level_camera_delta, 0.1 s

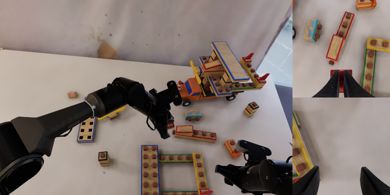R 272 621 161, 1 98 20, 94 6 -34, 48. L 76 547 331, 54 83 14, 20 4 -98, 5. Camera 733, 0 79 61, 100 0 0

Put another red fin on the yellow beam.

R515501478501510500501 L537518482498507502495
